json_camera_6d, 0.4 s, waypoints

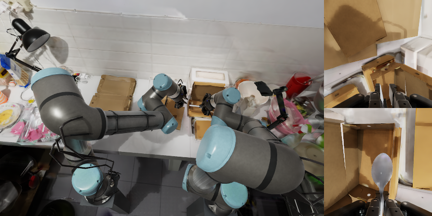R 239 -9 1087, -23 15 96, -13 97 -19, 7. L 134 -43 1046, 45 23 86, 30 -95 10, 19. Camera 1015, 2 -57 -82
{"right": {"position": [0.239, -0.009, 1.087], "rotation": [0.965, 0.167, 0.205, -0.129, 0.974, -0.187], "gripper": 0.007}, "left": {"position": [0.134, -0.043, 1.046], "rotation": [-0.844, -0.214, 0.492, 0.298, -0.949, 0.099], "gripper": 0.019}}

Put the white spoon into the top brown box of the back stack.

{"right": {"position": [0.273, -0.025, 1.124], "rotation": [0.964, 0.174, 0.200, -0.137, 0.973, -0.186], "gripper": 0.000}, "left": {"position": [0.135, -0.097, 1.065], "rotation": [-0.677, -0.432, 0.596, 0.505, -0.862, -0.052], "gripper": 0.019}}
